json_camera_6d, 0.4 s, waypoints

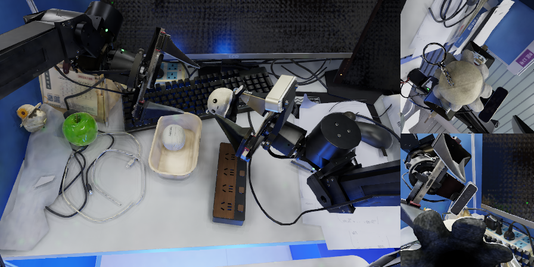R 58 -51 527, -84 -51 20, 53 -65 55, 75. L -28 -83 521, 93 30 21, 35 -89 -29, 87. Camera 602, 0 -60 -80
{"right": {"position": [0.058, -0.051, 0.527], "rotation": [0.154, -0.566, -0.810, 0.526, -0.647, 0.552], "gripper": 0.075}, "left": {"position": [-0.028, -0.083, 0.521], "rotation": [-0.097, -0.343, 0.934, 0.351, -0.890, -0.290], "gripper": 0.087}}

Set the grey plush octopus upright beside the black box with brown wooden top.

{"right": {"position": [0.058, -0.051, 0.527], "rotation": [0.154, -0.565, -0.810, 0.526, -0.647, 0.552], "gripper": 0.035}, "left": {"position": [0.033, -0.062, 0.533], "rotation": [-0.101, -0.340, 0.935, 0.351, -0.891, -0.286], "gripper": 0.087}}
